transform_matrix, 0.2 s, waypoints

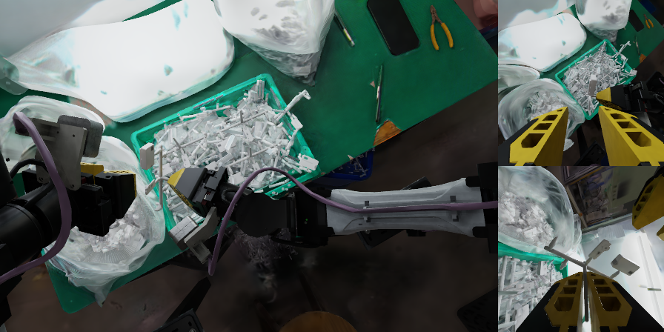R 266 80 212, 73 66 -18, 33 -12 93, 4. L 297 139 310, 32 -46 -83, -64 -75 16, 41. Camera 152 0 749, 15 -8 -99, -48 -88 0
right matrix: -0.591 0.334 0.734 0.266 0.745 -0.121 0.656 0.080 0.309 0.935 -0.177 0.212; gripper: 0.004
left matrix: 0.694 -0.644 0.322 0.297 -0.483 -0.748 -0.456 0.139 0.534 0.161 -0.830 0.310; gripper: 0.041

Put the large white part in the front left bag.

right matrix: -0.625 0.302 0.720 0.270 0.713 -0.154 0.684 0.091 0.318 0.941 -0.118 0.225; gripper: 0.000
left matrix: 0.659 -0.686 0.309 0.299 -0.504 -0.707 -0.496 0.124 0.559 0.171 -0.812 0.317; gripper: 0.040
